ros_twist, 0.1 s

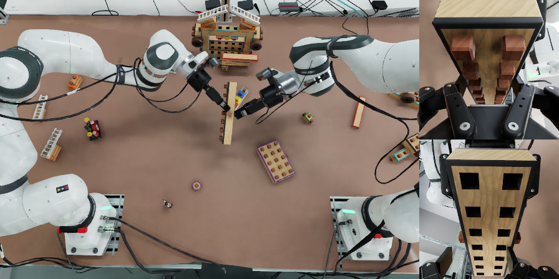R 333 -28 204, -43 87 -24, 49 1 -87, 75. L 361 5 204, -62 -70 -36, -50 0 87, 65. Camera -49 58 1044, 33 1 -95, 1 -100 -1

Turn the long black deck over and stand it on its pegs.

right_twist: {linear: {x: -0.013, y: 0.026, z: -0.008}, angular: {x: -0.02, y: 0.05, z: -0.03}}
right_gripper: {position: 0.075}
left_twist: {linear: {x: 0.000, y: 0.000, z: 0.000}, angular: {x: 0.00, y: 0.00, z: 0.00}}
left_gripper: {position: 0.024}
